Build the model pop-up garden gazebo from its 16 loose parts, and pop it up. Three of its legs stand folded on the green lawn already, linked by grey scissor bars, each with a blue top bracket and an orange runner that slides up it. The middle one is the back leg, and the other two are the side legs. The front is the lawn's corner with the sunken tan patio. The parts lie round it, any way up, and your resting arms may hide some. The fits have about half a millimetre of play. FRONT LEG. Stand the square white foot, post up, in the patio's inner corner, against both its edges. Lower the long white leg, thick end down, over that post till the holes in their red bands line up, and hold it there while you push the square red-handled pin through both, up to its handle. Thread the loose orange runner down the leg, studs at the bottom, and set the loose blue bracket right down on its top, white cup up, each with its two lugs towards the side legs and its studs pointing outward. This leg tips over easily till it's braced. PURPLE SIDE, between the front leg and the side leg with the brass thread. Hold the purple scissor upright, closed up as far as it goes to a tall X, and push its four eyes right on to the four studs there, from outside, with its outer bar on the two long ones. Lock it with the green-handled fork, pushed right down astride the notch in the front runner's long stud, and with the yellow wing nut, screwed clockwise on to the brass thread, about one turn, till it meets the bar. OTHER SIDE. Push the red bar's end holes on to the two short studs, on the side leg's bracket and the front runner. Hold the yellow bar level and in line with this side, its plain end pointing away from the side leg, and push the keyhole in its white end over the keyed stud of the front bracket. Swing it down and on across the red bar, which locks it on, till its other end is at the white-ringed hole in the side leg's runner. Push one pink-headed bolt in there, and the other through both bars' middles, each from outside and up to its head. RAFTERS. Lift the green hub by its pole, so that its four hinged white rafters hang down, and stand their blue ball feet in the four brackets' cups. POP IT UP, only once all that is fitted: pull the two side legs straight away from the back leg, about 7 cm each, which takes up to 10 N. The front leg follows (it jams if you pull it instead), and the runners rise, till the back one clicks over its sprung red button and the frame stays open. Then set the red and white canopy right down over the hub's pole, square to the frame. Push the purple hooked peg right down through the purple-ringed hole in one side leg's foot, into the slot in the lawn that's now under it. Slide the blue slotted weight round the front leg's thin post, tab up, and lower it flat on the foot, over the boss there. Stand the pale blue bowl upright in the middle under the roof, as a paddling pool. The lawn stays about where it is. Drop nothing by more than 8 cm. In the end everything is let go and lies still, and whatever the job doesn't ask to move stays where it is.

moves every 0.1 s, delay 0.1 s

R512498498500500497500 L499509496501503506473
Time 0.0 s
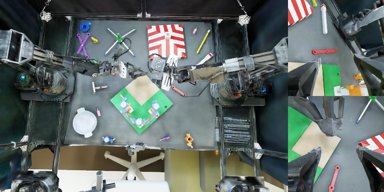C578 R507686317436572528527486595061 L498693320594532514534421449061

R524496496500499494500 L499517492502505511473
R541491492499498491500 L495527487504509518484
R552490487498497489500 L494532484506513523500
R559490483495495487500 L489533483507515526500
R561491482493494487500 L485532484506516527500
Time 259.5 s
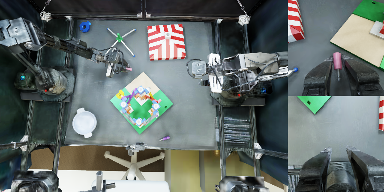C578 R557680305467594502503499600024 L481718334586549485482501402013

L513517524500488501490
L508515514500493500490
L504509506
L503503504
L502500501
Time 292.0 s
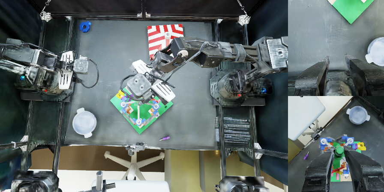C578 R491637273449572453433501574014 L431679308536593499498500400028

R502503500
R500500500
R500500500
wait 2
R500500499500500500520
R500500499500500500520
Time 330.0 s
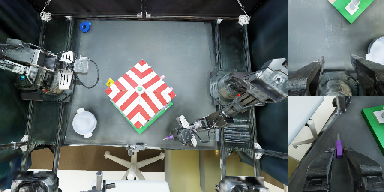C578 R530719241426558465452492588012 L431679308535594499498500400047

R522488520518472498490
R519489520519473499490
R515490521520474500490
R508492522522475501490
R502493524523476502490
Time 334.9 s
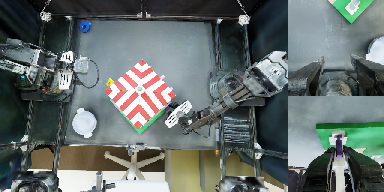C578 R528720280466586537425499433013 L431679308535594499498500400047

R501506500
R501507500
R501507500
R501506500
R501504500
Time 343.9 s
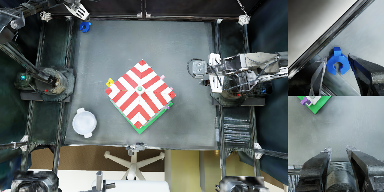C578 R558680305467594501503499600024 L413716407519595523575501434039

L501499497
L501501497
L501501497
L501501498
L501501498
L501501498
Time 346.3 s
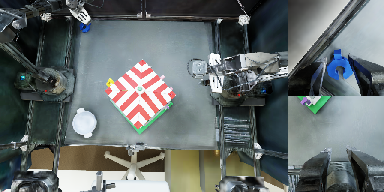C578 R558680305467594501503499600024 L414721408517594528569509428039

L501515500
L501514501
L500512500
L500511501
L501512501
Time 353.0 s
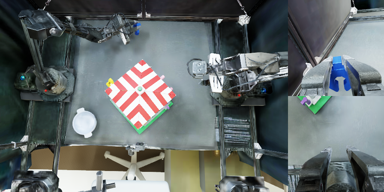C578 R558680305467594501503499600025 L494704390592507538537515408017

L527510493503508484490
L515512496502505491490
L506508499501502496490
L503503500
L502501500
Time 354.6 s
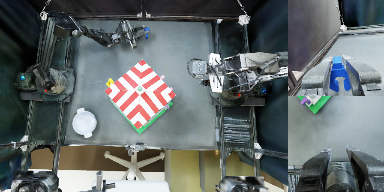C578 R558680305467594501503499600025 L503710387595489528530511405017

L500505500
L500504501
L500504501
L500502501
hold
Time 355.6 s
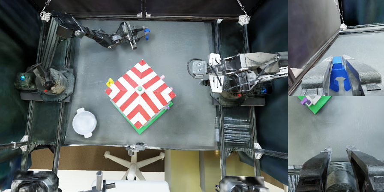C578 R558680305467594501503499600025 L503712387595488529530512405017

L500504500
L500504500
L500506500499500500490
L500500500500500500490
L500500500
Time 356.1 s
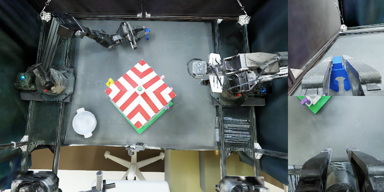C578 R558680305467594501503499600025 L503712387595487528530512405017

hold
hold
L500500500500500500516
L500500500500500500516
L500500500500500500513
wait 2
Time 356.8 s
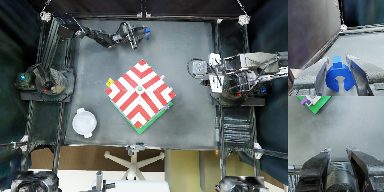C578 R558680305467594501503499600025 L503712387595487529530512405031

hold
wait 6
R495501506499506500515 L494496498
R491503512496512499515 L488493496
R484505523493522499509 L477483491499500503500
R479505530491529500500 L470476486498499505500
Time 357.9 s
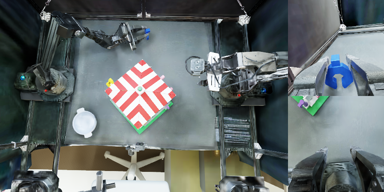C578 R556681308468595502512502599039 L501712385595488528529511405031

R477505533490532500500 L462472477495497514500
R477506533490532500500 L458475466493497523500
R476506533491532500500 L455478456491497527500
R476505533491532500500 L454483447490497529500
R476505533491532500500 L452488445490497527500
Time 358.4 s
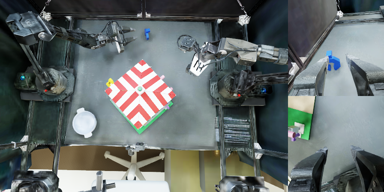C578 R547685322472596503557514581039 L485700373594516531529513405031

R477505534490532501500 L451489446491498525500
R477504534491531501500 L451490447491499523500
R477504534491531500500 L452491448491500522500
R477504534491531500500 L453491448491501520500
R476504535491532500500 L453491449491503520500
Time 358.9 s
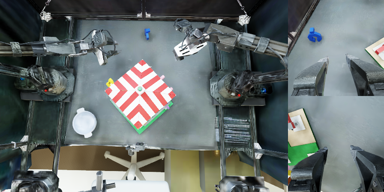C578 R538690337475597502589522540039 L466691348582549528526511404031

R477504534491531500500 L453492447490505521500
R477504533491531501500 L455491446489506522500
R478503535492531501500 L456487447490508524500
R477502535492531501500 L457484448490510526500
R477502535492531500500 L461485455492510527500
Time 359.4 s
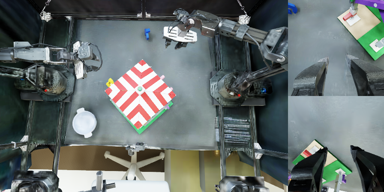C578 R529694352478597500597522489039 L445685324565575511512504401031

R478503534492531500500 L465487460494510527500
R478502535492531500500 L473490471497508523500
R479502534491531500500 L481492479499506518500
R479501534491531500500 L491496490500503511500
R478500534492531500500 L498499497500500506500
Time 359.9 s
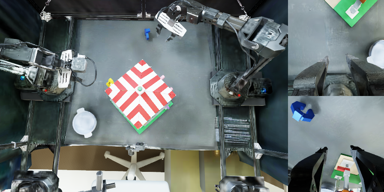C578 R520699367479598497579515440039 L431679309540592498497499400031

R478500534492531500500 L502501501500499504500
R478499534492530500500 L503502501501499503500
R480498532493528501500 L503502502501498503500
R482497530493526501500 L504502502
R485494523495521501500 L502501502
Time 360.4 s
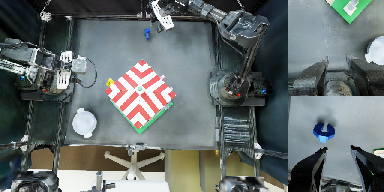C578 R511703381479598493542503409039 L431679308537593498496499400031

R490493518496516501500
R494491511499508501500
R497488505501504502500
R499487502
R500487501
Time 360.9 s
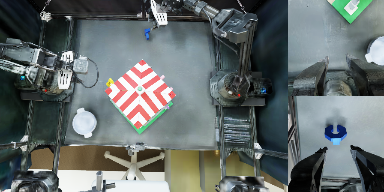C578 R507705386479597492525498403039 L431679309535593498497499400031

R501488500
R500487500
R501488500
R500489501
R501492500
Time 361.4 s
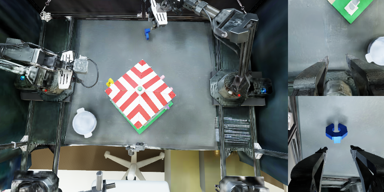C578 R507703386478597493525499403039 L431679309535593498497499400031

R501496500
hold
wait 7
R499506500
R497512500499499500500
R495522500
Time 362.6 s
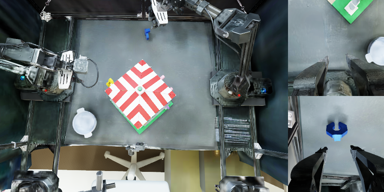C578 R507702387477597494524500403039 L431679309535593498497499400031

R494533499
R493536498
R494533496
R494530495
R494528494
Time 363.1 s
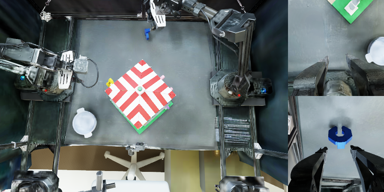C578 R506710388476597494523500403039 L431679309535593498497499400031

R495521493
R496516494
R498513495
R498512495498498499500
R498511494
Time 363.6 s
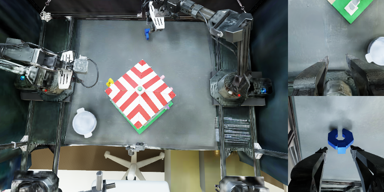C578 R505713387476597494523500403039 L431679309535593498497499400031

R498511495
R498508496
R499505497
R499502498
hold
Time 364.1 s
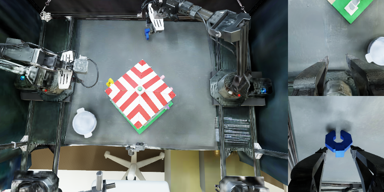C578 R504716386476597492525498403039 L431679309535593498497499400031

hold
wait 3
R500500501500500500460
R500501500500500500460
R500500500500500500475
R501500501500500500485
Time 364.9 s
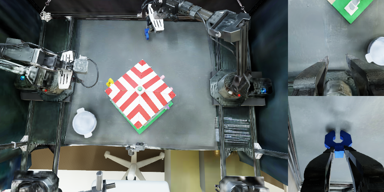C578 R504716386476597492525498403016 L431679309535593498497499400031

R501500501500500500485
R500499501500500500484
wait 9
R500492500
R500483500
R500474497508494500490
R500466493515488501490
R500470488521480502490
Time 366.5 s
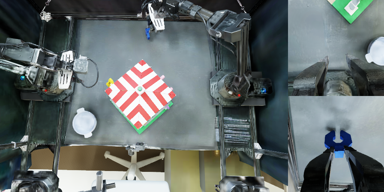C578 R505714386479598494529501404016 L431679309536593498497499400031

R500481483524476501490
R502491483525474501490
R503493483525473501490
R503494485524473501490
R502494485524472501490
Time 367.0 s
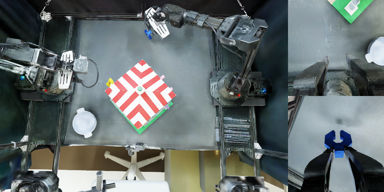C578 R506710380476595519561529427016 L431679309536593498497499400031

R502494484523471501490
R502495484522470501490
R502495483521470501490
R502497483521470501490
R502497482521469501490
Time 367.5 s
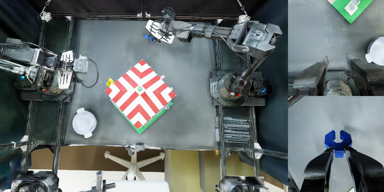C578 R507710374465587535585545472016 L431679309536593498497499400031

R501497480520469501490
R501497481519468502490
R501498480519468502490
R502498480518469503490
R502499478517468503490
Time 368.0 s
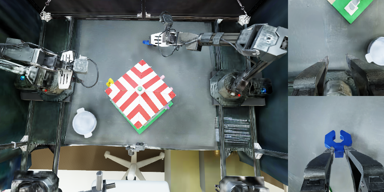C578 R507711367447576538585546527016 L431679309536593498497499400031

R503500477517467504490
R503499478516468504490
R504500479516468505490
R504500478515468506490
R505501477513468507490
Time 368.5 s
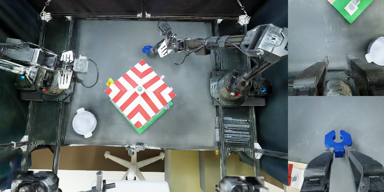C578 R507711357428565524557535575016 L431679309536593498497499400031

R507504476512468507490
R507506474510468508490
R508508474509468508490
R508509472507468510490
R508509472506468511490
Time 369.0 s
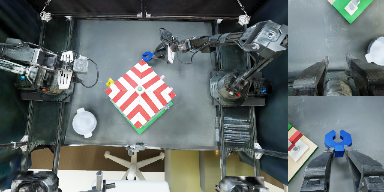C578 R508711347415553496508521598016 L431679309536593498497499400031

R508507472503468513490
R506505474503468514490
R506504475501468515490
R506503476500469516490
R505508477499473515490
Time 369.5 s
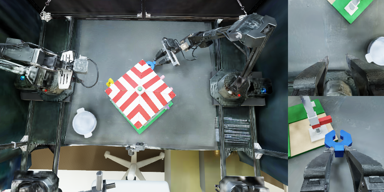C578 R510714336418537457457508590016 L431679309536593498497499400031

R504514478498476514490
R502516483497485509490
R500514489497492504490
R499508493498497501490
R500503494
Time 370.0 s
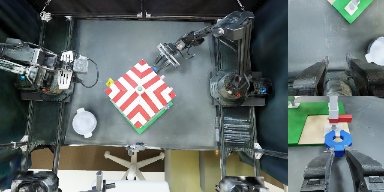C578 R511719330427526437435500576016 L431679309536593498497499400031

R501500494
R501499495
R501499494
R501500496
R501500497
R501501498
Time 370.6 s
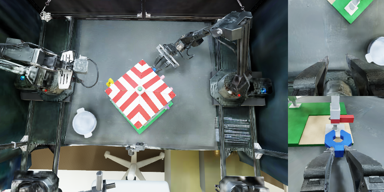C578 R511720329428525436434500575016 L431679309536593498497499400031

hold
hold
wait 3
R499500497
R498501495
R496501493499501500490
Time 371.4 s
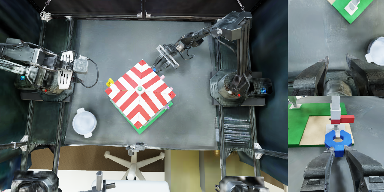C578 R510720329427525436434501575016 L431679309536593498497499400031

R495501493
R497501496
R497501496
R497501495500501499490
R497501496
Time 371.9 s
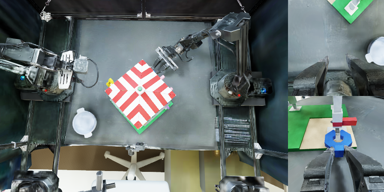C578 R509720326427524436435502576016 L431679309536593498497499400031

R498500498
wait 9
R499499501
hold
hold
hold
R498499499
R496498499
R496499497
R495499497
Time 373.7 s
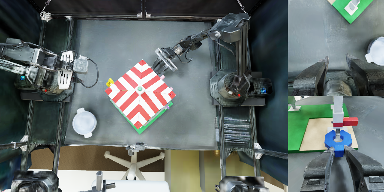C578 R508720325427525437435502576016 L431679309536593498497499400031

R495498497
R494499497
R493498496
R492499496
R492498495
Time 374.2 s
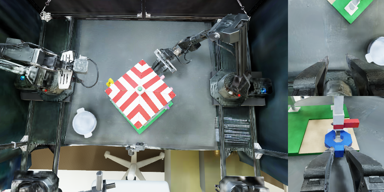C578 R507721323426525437435502576016 L431679309536593498497499400031

R492499494
R491499493
R492498495
R493499494
R492499494
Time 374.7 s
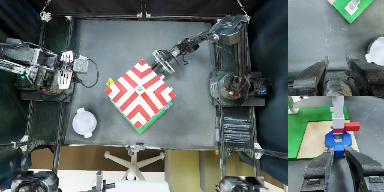C578 R504720322426525437436502576016 L431679309536593498497499400031

R492499494
R492500493
R492500493
R493500494
R495501496
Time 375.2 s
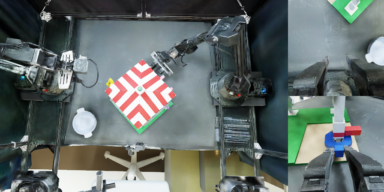C578 R502720319427525437435502576016 L431679309536593498497499400031

R496500499
R497500502
R497500501
R497500500
R497500501
R498501501
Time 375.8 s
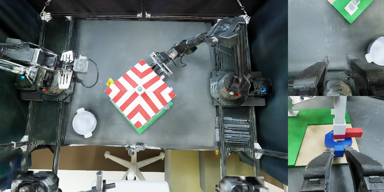C578 R501720319427525437435502576016 L431679309536593498497499400031

hold
hold
hold
hold
hold
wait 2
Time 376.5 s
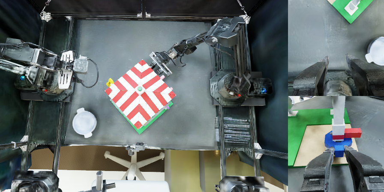C578 R501720319427525437435502576016 L431679309536593498497499400031

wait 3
R500502499
R499504500
R499505500
R499506500
R500504501
R500500500
